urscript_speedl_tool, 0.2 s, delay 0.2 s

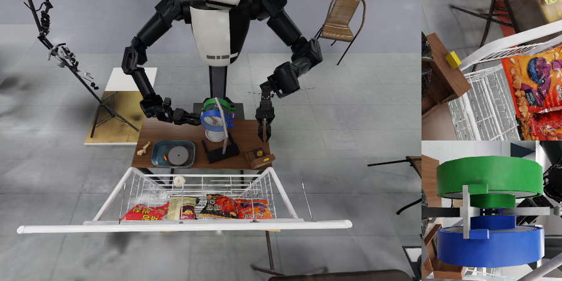R -48 779 527, 99 5 -16, -16 -1 -99, 11. L 271 741 385, 9 72 -68, -94 28 18, 8. Camera 953, 0 89 46, 100 0 0

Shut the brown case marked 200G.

speedl(in_tool([0.000, 0.000, 0.000, 0.00, 0.00, 0.00]), a=5) # right
rq_move(255) # right
speedl(in_tool([0.031, 0.002, 0.082, 0.18, -0.23, -0.94]), a=5) # left
rq_move(233) # left
